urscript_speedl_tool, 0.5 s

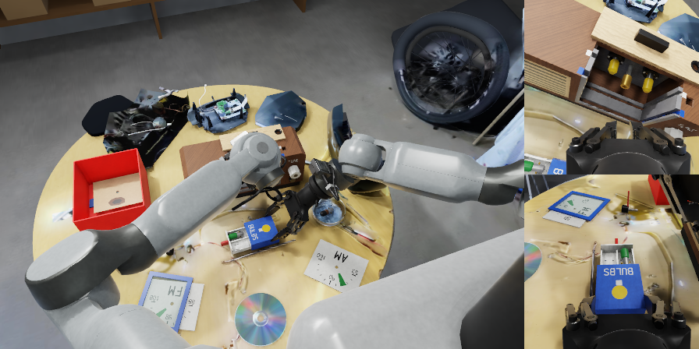R 18 865 497, -67 71 -22, -32 0 95, 68. L 4 783 600, 2 86 51, 80 -32 50, 20. Camera 891, 0 79 62, 100 0 0

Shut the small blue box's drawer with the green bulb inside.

speedl(in_tool([0.000, 0.000, 0.000, 0.00, 0.00, 0.00]), a=5) # right
rq_move(81) # right
speedl(in_tool([-0.038, -0.198, -0.015, 0.29, -0.52, -1.53]), a=5) # left
rq_move(199) # left
